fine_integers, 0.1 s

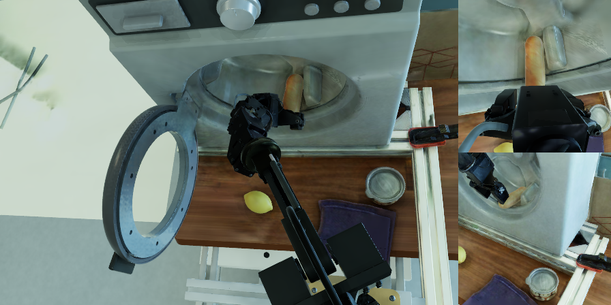R 314 118 153, 46 -21 -86, -15 -98 16, 49. Camera 0 0 816, 34 27 -90, 10 -96 -25
31404,11762,15309,28602,-1552,7207,4920

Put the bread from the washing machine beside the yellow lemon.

31847,11595,15284,28470,-1441,7278,4920
